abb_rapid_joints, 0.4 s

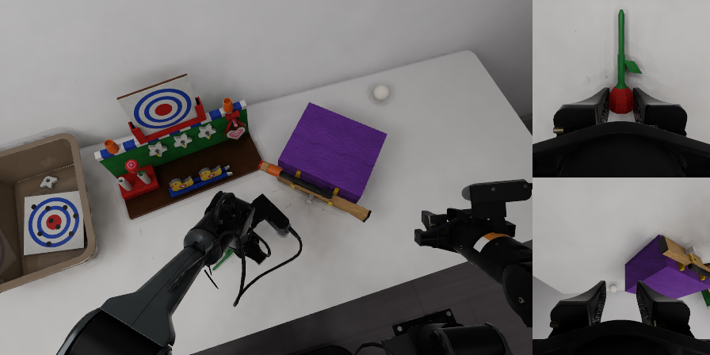R joints -12 42 -30 0 45 0, 200 -341 199, 58 -14 -80, 21 98 -2, 38. L joints -42 127 -87 -2 54 20, 300 -1 18, 0 -1 -100, 90 45 0, 25. Camera 130 -7 767, 37 -11 -92, -30 -96 0
T_ROB_R: MoveAbsJ [-12.2,41.7,-29.9,-0.4,44.9,-0.1], vmax, fine, tool0;
T_ROB_R: g_MoveTo 37.8;
T_ROB_L: MoveAbsJ [-42.2,127.1,-87.4,-2.4,54.1,20.3], vmax, fine, tool0;
T_ROB_L: g_MoveTo 24.7;

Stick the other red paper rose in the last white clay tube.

T_ROB_R: g_MoveTo 38.1;
T_ROB_L: MoveAbsJ [-39.2,116.4,-83.9,2.5,52.4,17.6], vmax, fine, tool0;
T_ROB_L: g_MoveTo 19.0;
